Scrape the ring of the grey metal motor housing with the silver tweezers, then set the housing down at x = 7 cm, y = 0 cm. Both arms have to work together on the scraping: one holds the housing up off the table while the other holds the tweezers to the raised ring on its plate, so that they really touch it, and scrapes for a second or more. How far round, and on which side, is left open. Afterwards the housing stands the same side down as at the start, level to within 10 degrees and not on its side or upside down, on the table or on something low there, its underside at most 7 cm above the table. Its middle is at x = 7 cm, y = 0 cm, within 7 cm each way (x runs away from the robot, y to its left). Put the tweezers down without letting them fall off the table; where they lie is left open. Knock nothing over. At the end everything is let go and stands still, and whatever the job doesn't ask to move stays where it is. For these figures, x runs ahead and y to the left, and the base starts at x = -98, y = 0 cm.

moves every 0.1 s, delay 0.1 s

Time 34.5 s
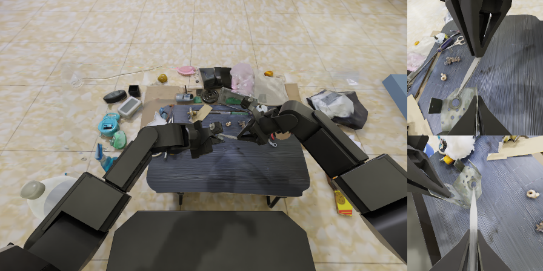C560 R529631323438578506548532582008e602589256 L513631320575560528519521404002e426600251

hold
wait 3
R508492496
R515482491
R522481490505504500493
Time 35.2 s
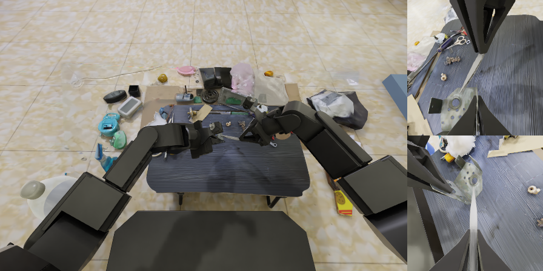C560 R532630321438579505548533581008e604588254 L513631320575560528519521404002e426600251

R522484490509508501493
R515499489510511500493 L500505499498499500499
R509509493512513500493 L501508497496499500499
R501512496512513502493 L500514494493498500499
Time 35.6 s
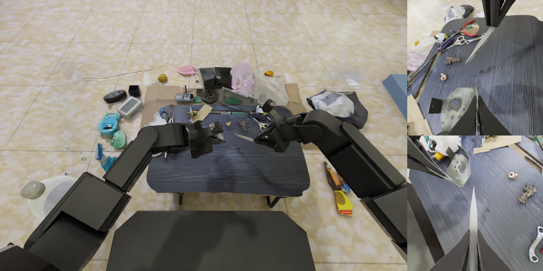C560 R542628318442578523561523576008e611588242 L513631320575560528519521404002e427600251

R499513497511514502493 L498519493491497500499
R497513497511514503493 L499523492489496500499
R497513496512514503493 L501525489487496499499
R499515497511515502493 L502525490489497499499
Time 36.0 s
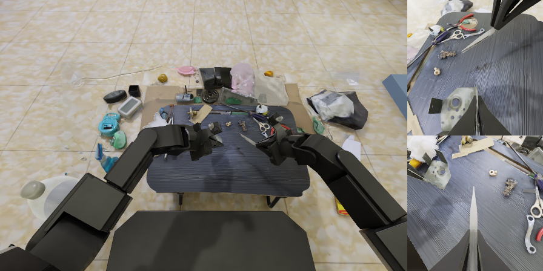C560 R545635318450572548576511564008e608593227 L513635318574562524522511403002e427601250

R498515497511514502493 L500525492491497500499
R498515498512514502493 L499524494493497500499
R500518497511515502493 L500524494494498500499
R500523497507513502493 L500522495496499500499
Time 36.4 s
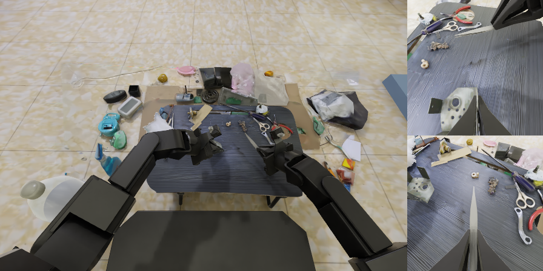C560 R547640317462560570588501547008e601597216 L513641317574563521525503403002e429601249

R499526497504509502493 L500520496497499501499
R500520500503506500493 L501516496497499501499
R500517500501503500493 L502513495
R497514500 L503512495
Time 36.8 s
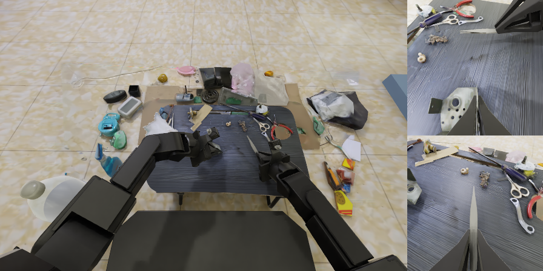C560 R548647316470554579593499536008e594600211 L512644317574563521526501404002e429602249

R497514501 L502512496
R496512502 L502512495
R495508503 L502511495
R494506504 L503511495
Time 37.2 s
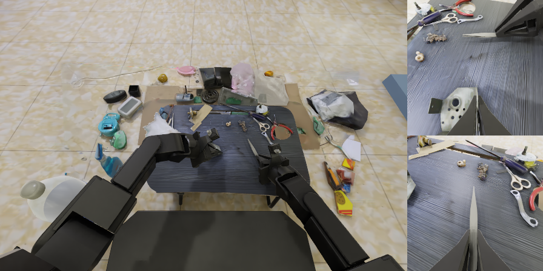C560 R550652315472555579594499535008e593600210 L512645317574563521526501404002e429602249

R493506504 L503512496
R493508504 L502513496
R493506504 L502511496
R492502505 L502509496
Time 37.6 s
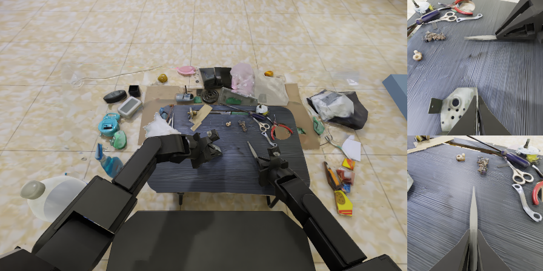C560 R550655314472555578594499534008e593601210 L512647316574563521526501403002e430602249

R492499507 L502508497
R492499507 L502508497
R492499506 L502508496
R492499506 L502506497
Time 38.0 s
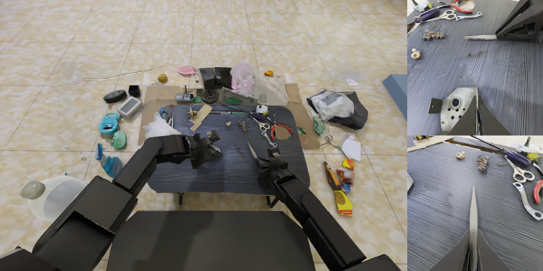C560 R550655314472555578594499535008e593601211 L512648316574564520526500403002e430602249

R494499505 L501505498
R498499504 L500504499
R500499503 L500503499
R500500502 L500503499
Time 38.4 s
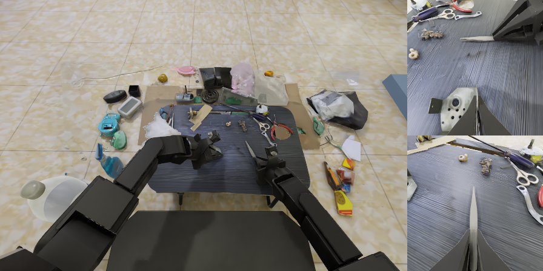C560 R548655316471555578594499535008e592601212 L513648316574564520526500403002e430602249

L500503499
L500503499
L499503499
L499502500
L499502500
L499502500
L499502500
L499502500
L499502500
L499502500
L499502500
L499502500
L500502500
L499502500
L499502500
L499502500
R500501500500500500521 L499502500500500500527
R500501500500500500521 L500502500500500500527
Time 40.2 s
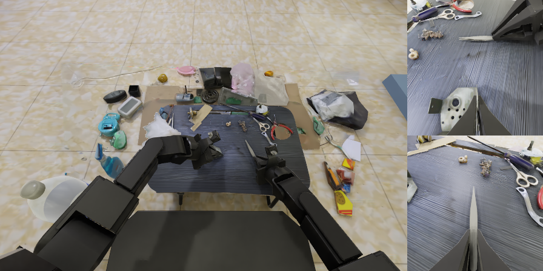C560 R548655316471554579594499535010e592601212 L513648316574564520526500404006e430602249

R500501500500500500516 L500500500501500500519
L501498501
L501498501
L502498500
